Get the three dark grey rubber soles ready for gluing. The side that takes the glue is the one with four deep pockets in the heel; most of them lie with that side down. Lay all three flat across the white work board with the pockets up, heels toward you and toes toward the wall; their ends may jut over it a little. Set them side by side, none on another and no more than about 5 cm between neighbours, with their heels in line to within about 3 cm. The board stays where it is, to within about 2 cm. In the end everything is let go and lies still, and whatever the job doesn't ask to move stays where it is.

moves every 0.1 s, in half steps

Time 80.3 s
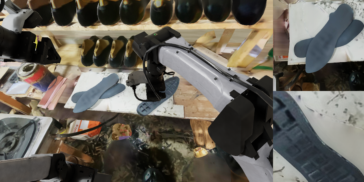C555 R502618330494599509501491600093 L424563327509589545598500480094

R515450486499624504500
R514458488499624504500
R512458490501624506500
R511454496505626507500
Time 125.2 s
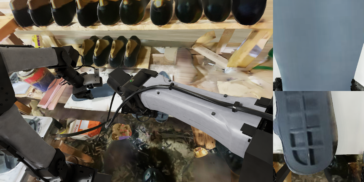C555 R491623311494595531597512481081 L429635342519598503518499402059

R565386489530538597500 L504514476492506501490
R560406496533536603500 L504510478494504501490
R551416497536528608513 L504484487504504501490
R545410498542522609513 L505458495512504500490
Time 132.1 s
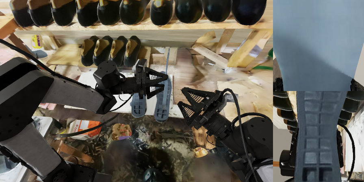C555 R523595307435496576502600507093 L514594321600500503500400496059

L500488502
L500490502
L500490502
R494498499 L503498496500500500490
R489496496502502502500 L506506491495502503490
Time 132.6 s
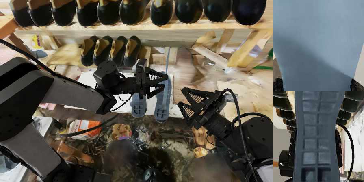C555 R522595307434496575502600506093 L514594321600500502500400496059

R477494492502504502500 L511508482495506503490
R468494488502508502500 L517506475495508503490
R470494489501514504500 L520506469495510503490
R473494491501520504500 L520506465495510503490
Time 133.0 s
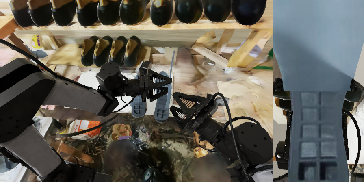C555 R515595303432496574501600506093 L517594317600500498500400496059

R485494495501522504500 L518506469495508503490
R492494499501522504500 L515506474495508503490
R503496505502520502500 L509506483495504503490
R509496508502518502500 L506506491
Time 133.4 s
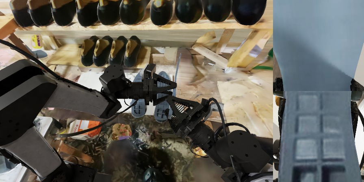C555 R511594301436496577500600506093 L520594312600500493499400496059

R511496508502514502500 L503506496
R509496508502510502500 L500506500
R507496505502508500460 L498506502
R507496505502506500460 L498506502
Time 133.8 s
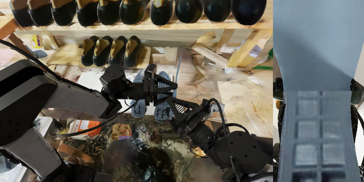C555 R511594301437496578501600506067 L520594312600500493499400496059

R507496505502506500460 L498506502
R505494505502506502460 L498508502
R505494505502506502460 L498508502
R505494505502506502460 L498508502
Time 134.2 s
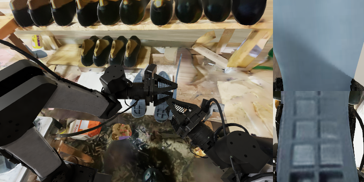C555 R511595301438496578501600505060 L520594312600500493499400496059

R505494505504506503490 L498508502
R505494505502506502490 L498508502
R505494505502506502490 L498508502
R505494505502506502490 L498508502
R507494505504506501490 L498506500
R507494505504506501490 L498506500
R505494505504506501490 L498506500
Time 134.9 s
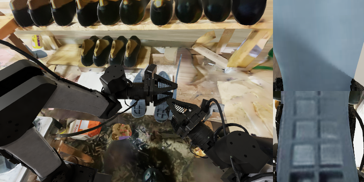C555 R511595301438496578500600505060 L520594312600500493500400496059

R505494505504506501490 L498506500
R507494505504506501490 L498506500
R507494505504506501490 L498506500
R507494505504506501490 L498504500
R505494505504506501490 L498506500
R507492505504506501490 L498504500
R507494505504506501490 L500504500
R507494505504506501490 L500504500
R507494505504506501490 L500504500498500502536
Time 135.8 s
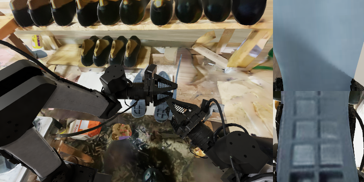C555 R511595301438496578500600505060 L520594312600500493500400496061

R505492505504506501490 L498504500498500502536
R506494503504504501490 L498504500498500502530
R502494500
R498494498
